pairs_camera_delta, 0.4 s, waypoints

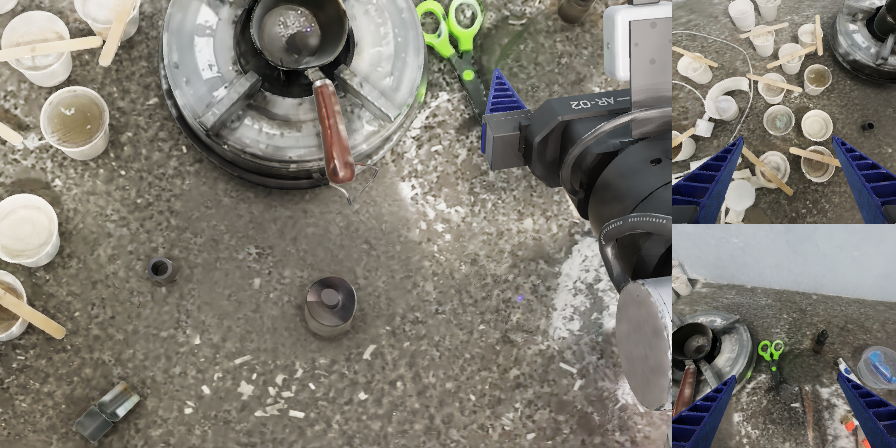R 169 -112 753, -17 -64 75, 98 -15 10, 103. L -309 -1 715, 15 -47 87, 97 26 -3, 90. Camera 870, 6 -26 -96

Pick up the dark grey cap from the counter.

L: position x=+102 y=+15 z=+38 rotation rx=-18.2 ry=-5.8 rz=+4.1 grip=-25
